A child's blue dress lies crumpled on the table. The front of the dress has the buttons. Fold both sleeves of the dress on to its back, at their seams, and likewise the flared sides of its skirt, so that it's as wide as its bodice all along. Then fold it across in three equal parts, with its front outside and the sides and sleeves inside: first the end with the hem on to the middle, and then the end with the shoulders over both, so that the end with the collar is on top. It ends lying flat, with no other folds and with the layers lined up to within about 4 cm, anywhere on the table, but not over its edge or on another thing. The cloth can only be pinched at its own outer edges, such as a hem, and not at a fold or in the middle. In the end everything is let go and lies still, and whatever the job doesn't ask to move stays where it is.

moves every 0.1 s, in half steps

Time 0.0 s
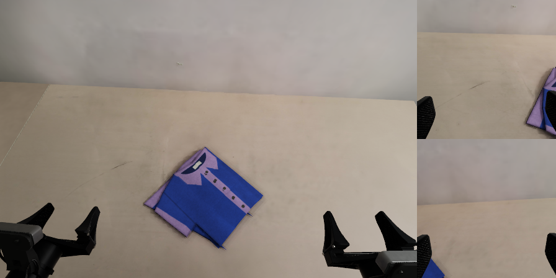C554 R570623295496513599600509503100 L428632301514528595599489489100

R483466513485494517460 L502500502491504509460
R466434527469490534460 L506500502481508519460
R447408548457490547460 L510498505474512524460
R439402563454490552466 L515492507474516528470
R426420584448494550479 L519492511474518526483
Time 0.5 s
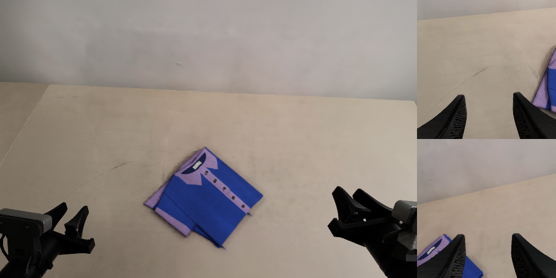C554 R563611301485532594595531505039 L429633302514542590599499485042

R419436594445498546492 L521494512472520524494
R410458609443506540500 L525494514472522522500
R404474616442508534500 L525494518473526520500
R394498616442512530500 L528494522475528518500
R388516613444512526500 L530496524475532516500
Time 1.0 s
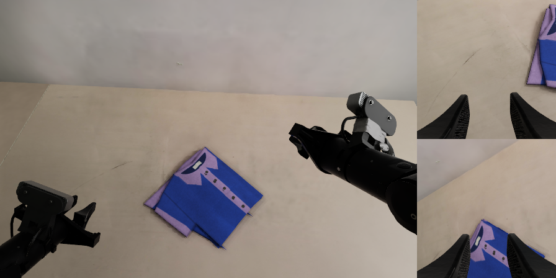C554 R544602323473561575581556484032 L433633305517562577594511469036

R383542603446516522500 L532496530477534512500
R383554593449516518500 L534494531477536510500
R380572581453518514500 L535496537479536508500
R381582573455520509500 L535498541480538505500
R384596557456522505500 L536500545482538501500
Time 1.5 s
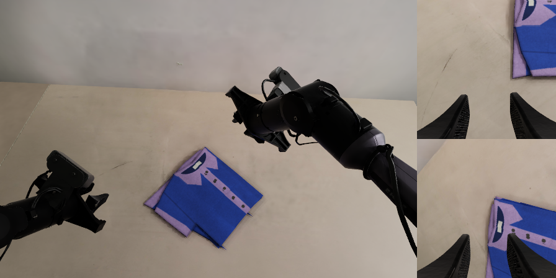C554 R516617344471583548569553451032 L439634312530577557582511443036

R389604546458522501500 L538502549484540499500
R396614534462522497500 L536504553488542497500
R402620525463524495500 L536506557489542493500
R409628511467524492500 L535510562493542490500
R414634501469524490500 L535510566497542486500
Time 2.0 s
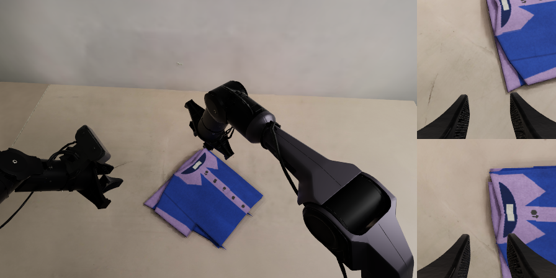C554 R495640350478593530561537430032 L445637323543581540565504424036

R423638488471524488500 L533514570501542484500
R430640479473524486500 L533516572502542480500
R459590483481516489500 L524508548503528484500
R485540491491510493500 L516500525503514490500
L511494507502504494500
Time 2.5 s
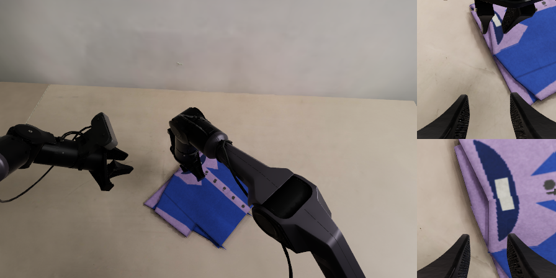C554 R481665346487598516553521418032 L449641334557577529546499411036

R505488508 L508492503
R505490508 L506492504
R504492506 L506492504
R504494506 L506494504
R504496504 L504496502
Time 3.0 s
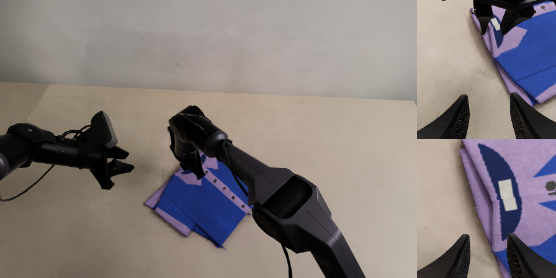C554 R482664347487598517553522418032 L450641335558576529546498411036

hold
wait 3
R504504502500500500500
R504510504
R504512504
R504518504
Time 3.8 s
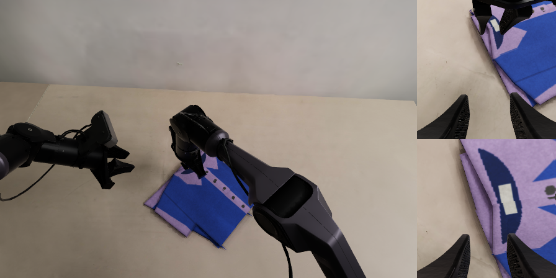C554 R483664348488598517552521418032 L450640335559576529546498411036

R504524502
R502522502
R500524504500500500500
R500526504
R498526504
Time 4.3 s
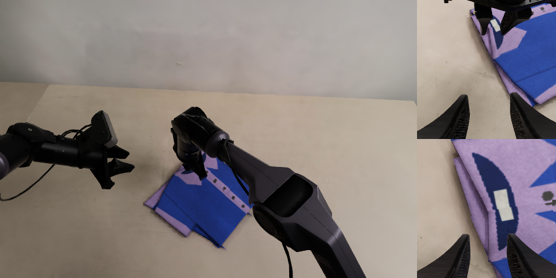C554 R483666348489598517552520417032 L450640335559576529546498411036

R498528504500500498500
R498530504
R498526504
R496524504498498500500
R494522504
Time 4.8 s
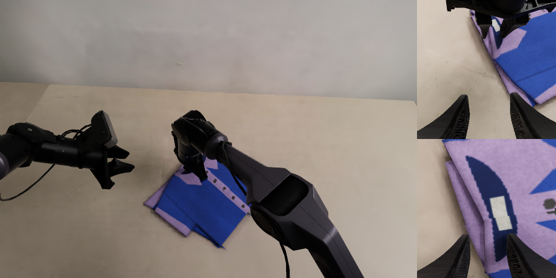C554 R484669348490598516553518417032 L450640335559576529546498411036

R496522502
R496522500
R494524500
R494526500
R496530500
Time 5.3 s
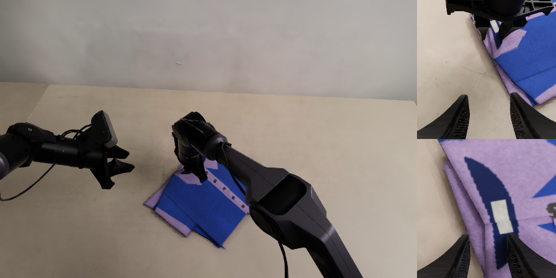C554 R484672348490598516552519417032 L450640335559576529546498411036

R496532498
R496532498
R500500500500500500500
R500500500
hold
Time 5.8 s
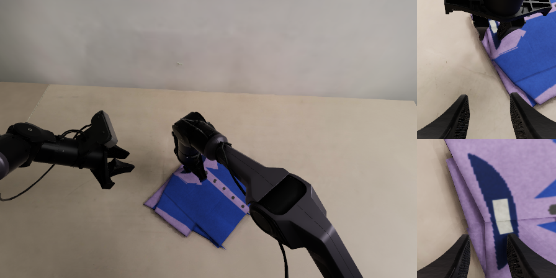C554 R484671349489598517552520417032 L450640335559576529546498411036

R498504500
R498510500
R498514500
R498514500500500500468
R500512500500500500468
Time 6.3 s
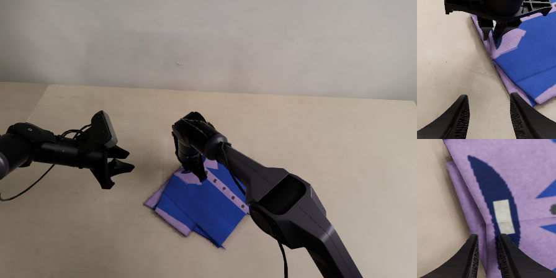C554 R484672349490598516552519417014 L450640335559576529546498411036

R500510500500500500483
R500510498500500500489
R500510498500500500489
R500510500500500500489
R498506500
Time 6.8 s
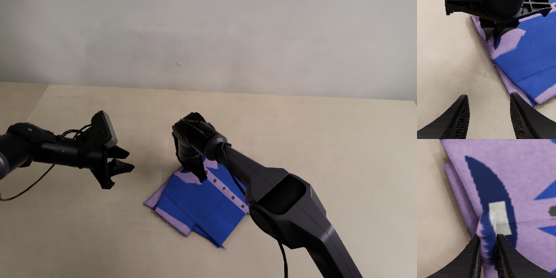C554 R484672349490598517552519417012 L450640335559576529546498411036

R500506498
R500506498
R500506498
R500504498
R500504498
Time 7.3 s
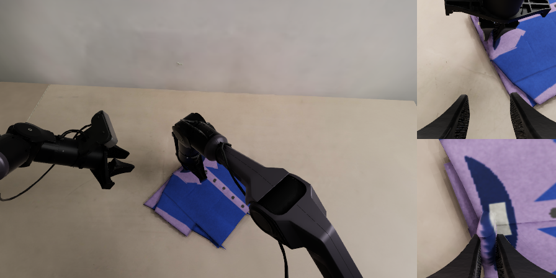C554 R484672349489598517552520417012 L450640335559576529546498411036

R500504498
R500504498
R500504498
R500504498
hold
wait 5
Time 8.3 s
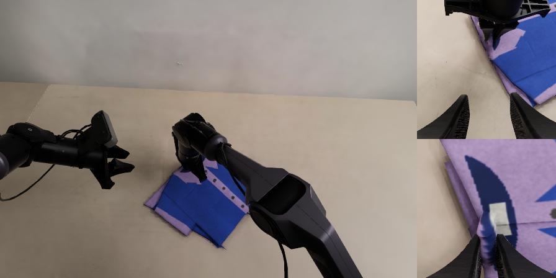C554 R483672349489598517552520417012 L450640335559576529546498411036

hold
hold
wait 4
R502484496498498502490 L504502506496498504500
R504468496498498504490 L511504511493496509500
R507424491497496514490 L517508519487492517500
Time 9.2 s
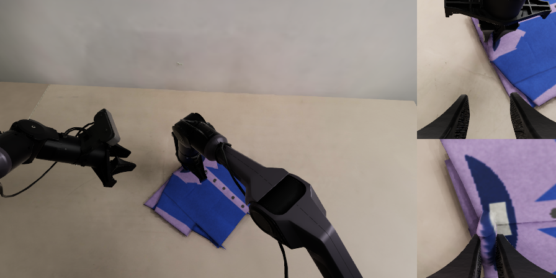C554 R484672349489598516552520417012 L451640335557577527546497411036

R513380485498496522490 L520514525486488523500
R526342476500494526490 L522518528486486523500
R538324469504494528490 L522522530488484523500
R553330454506490528490 L526526530488484523500
R560340443506490526490 L528528530486484525500
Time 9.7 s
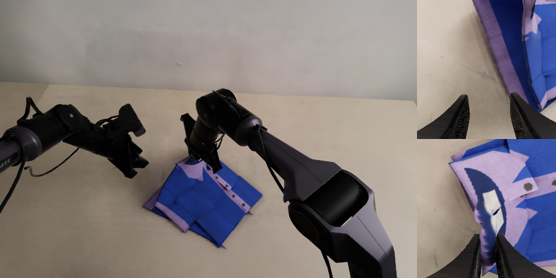C554 R491646342474596513552525419012 L458644340543588520553494415036

R573356430506488524490 L536536531482482529500
R580368420508486521490 L547546535480480534500
R591386409510484521490 L557556536477478538500
R595396405510484523490 L563562535475478540500
R599420402512482521490 L558560530475480538500
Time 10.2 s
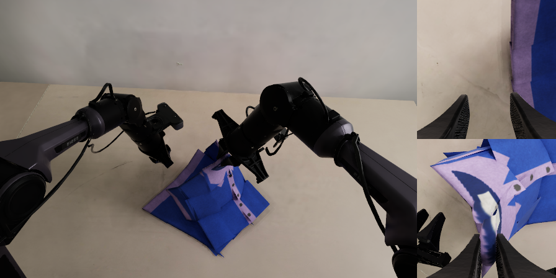C554 R509624324461591512555534424012 L470655348519598509564495423036

R601438400516482521490 L552554526477480536500
R589456409518484521490 L540542521484484529500
R576466420520488521490 L529532518492486523500
R550470446519492517490 L519522513499490516500
R533474463517494515490 L513514511503492512500
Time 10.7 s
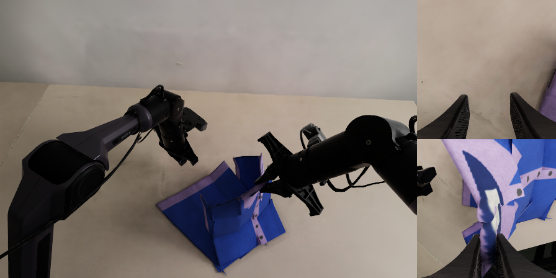C554 R526619307450585515557545431012 L478664351502600500572499430036

R515476483513496509490 L507504508505496508500
R506478494511498507490 L502500504504498506500
R500480498508500505490 L500496504
R500482498508500505490 L498496504
R500482498508500503490 L498496502
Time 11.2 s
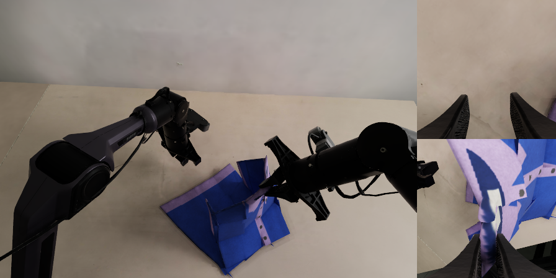C554 R528619306448584516557548433012 L478665352499600501573501431036

R500480500508500503490 L498496502
R498484502506500504490
R498490502
R498492504
R500496504
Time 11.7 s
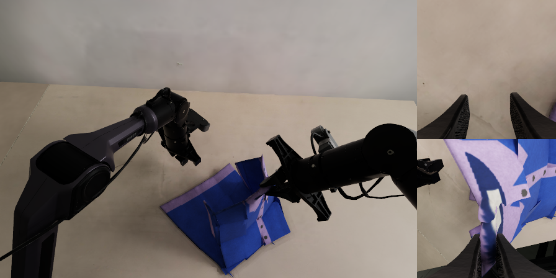C554 R527617305447583518556550434012 L478665352498600502572503431036

R500498504
R500498502
hold
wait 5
L540508475498514500500
L580516450496526500500
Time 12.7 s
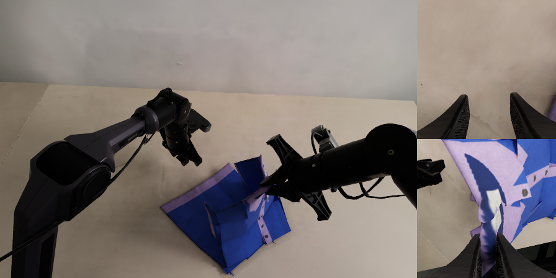C554 R528617306447583518556550434012 L481665351498600502570503429036

L611524429496536500500
L621530425496540498500
L578522450498528498500
L539514479498514498500
L512508499
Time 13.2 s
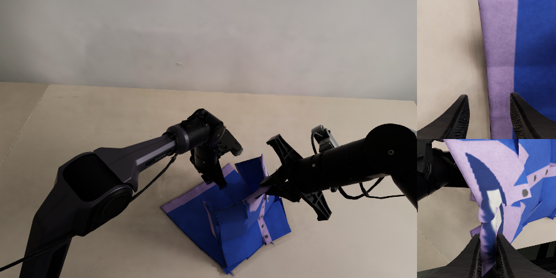C554 R528617306447583518556550434012 L498668339498600501555502417036

L500506506
L500506504
L500506504
L498506504
L498504502
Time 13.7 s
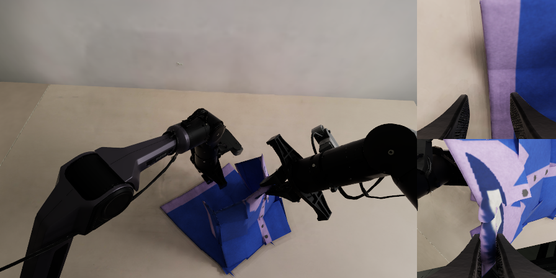C554 R528617306447583518556550434012 L498668339499600500555501417036

hold
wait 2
L502506498
L504512496498500502500
L504514496
L504516496496500502500
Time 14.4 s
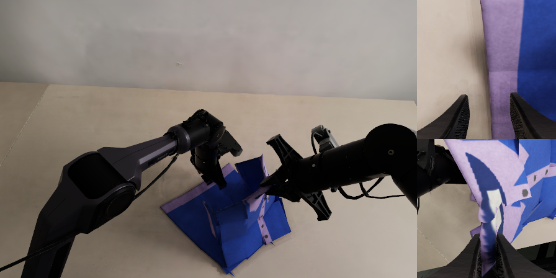C554 R528617306447583518556550434012 L498670339498600499555501417036

L504516496
L504514496
L504514496
L502516496498500502500
L502518496
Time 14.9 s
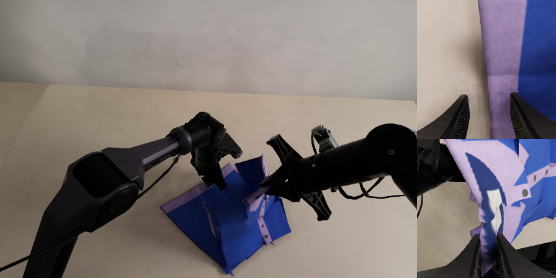C554 R528617306447583518556550434012 L498673339497600498555500417036

L502520496
L504518498
L504516500
L504518498
L504522498
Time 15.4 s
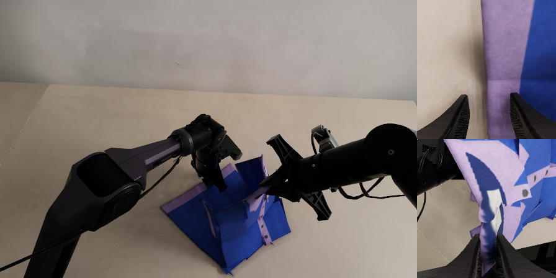C554 R528617306447583518556550434012 L498675339497600497555500417036

L502526498
L500500500
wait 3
L500506500
L500508500
L500508500500500500463
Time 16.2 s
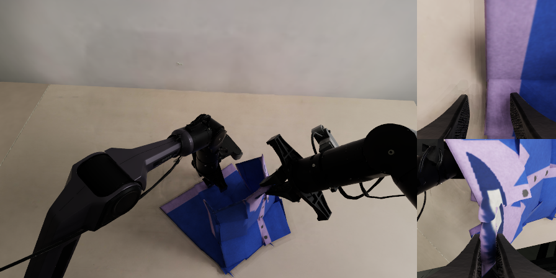C554 R528617306447583518556550434012 L498675339498600498555499417029

L500508498500500500463
L498508498500500500479
L500508496500500500488
L500508496500500500488
L498508496498500502488
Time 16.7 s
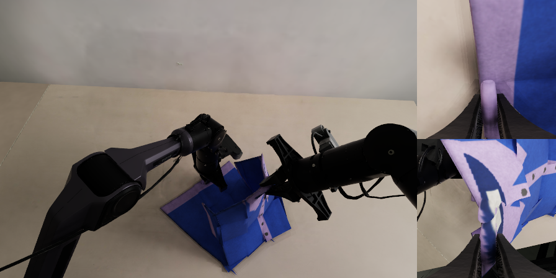C554 R528617306447583518556550434012 L498675340498600498556500417012

L498508496
L498506496
L498506496
L498506496
L498506496
L498506496
L500504498
L500504498
L498504498
hold
R508502501502498502490 L492502499500496500490
R516506503504494504490 L482502497500490500490
R539516507513488507490 L455500491500478500490
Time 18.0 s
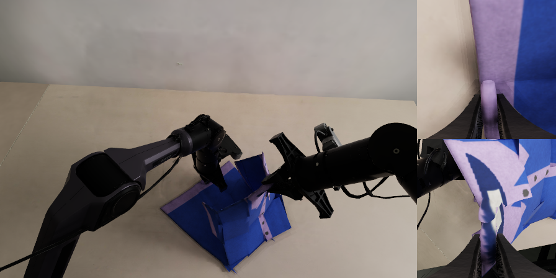C554 R528616306446582520556552436012 L498675340498600499556500417012

R555528506519484509490 L431498487498466502490
R581540510528478500490 L396496484498448502490
R597546513533474489490 L375492485498434502490
R597554515530460474490 L365490488498426500490
R591560513523450462490 L369486490500422500490
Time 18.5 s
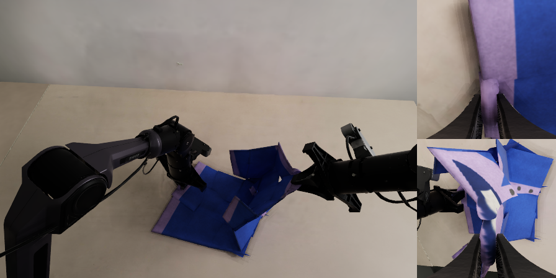C554 R546623311445579528568561459012 L477675335498600497583500445012

R567582517509440463490 L371484490502428500490
R550598520499432466490 L375484491504432500490
R526616528491430481490 L385484495506438498490
R508624531485430491490 L396484498508442497490
R497632542484440505490 L414484501508452497490
